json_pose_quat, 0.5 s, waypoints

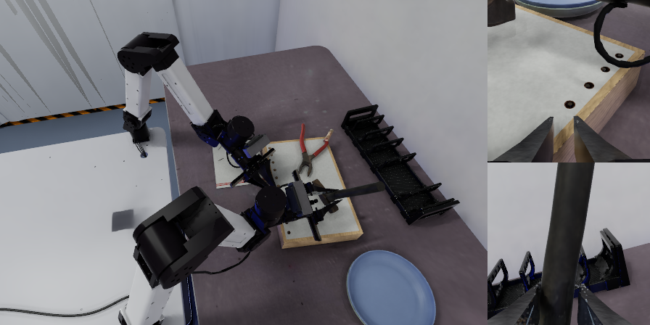R 494 -137 147, 100 4 3, 5 -95 -31, 22. L 368 -41 74, 49 -79 -37, -85 -52 0, 12. Camera 209 -374 719, 13 55 -82, 97 -23 0
{"right": {"position": [0.494, -0.137, 0.147], "rotation": [0.129, -0.690, 0.096, -0.705], "gripper": 0.022}, "left": {"position": [0.368, -0.041, 0.074], "rotation": [0.275, 0.723, -0.403, 0.488], "gripper": 0.012}}

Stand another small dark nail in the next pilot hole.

{"right": {"position": [0.516, -0.132, 0.139], "rotation": [0.040, -0.662, -0.024, -0.748], "gripper": 0.000}, "left": {"position": [0.368, -0.042, 0.074], "rotation": [0.275, 0.724, -0.399, 0.490]}}
